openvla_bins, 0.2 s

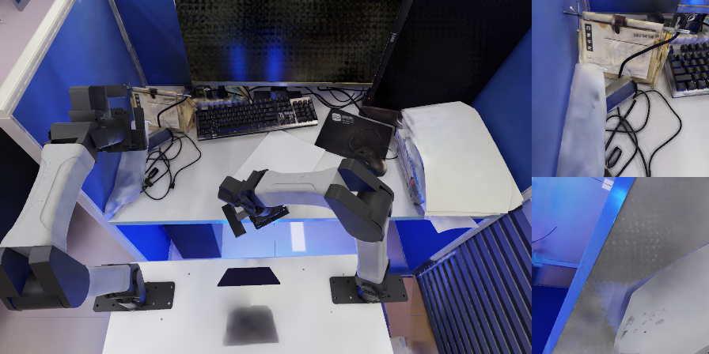R 49 66 913, 20 12 97, -45 -87 20, 47. L -351 -84 803, -5 -24 97, 100 -4 4, 74. Camera 852, 2 -55 -84

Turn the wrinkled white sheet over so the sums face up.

128 130 131 128 127 129 122 128 128 128 128 128 128 255
